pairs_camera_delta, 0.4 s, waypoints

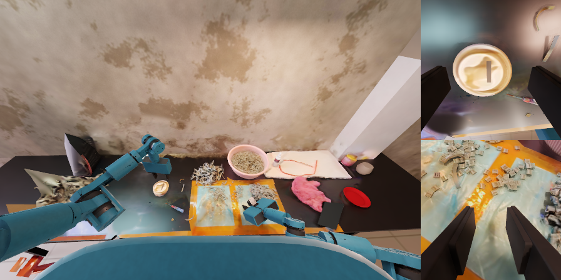R 198 355 772, -33 22 92, 85 -35 39, 29. L -296 226 872, 0 76 65, 99 9 -11, 71. Base. Camera 857, 0 -76 -65

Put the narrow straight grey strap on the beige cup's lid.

done
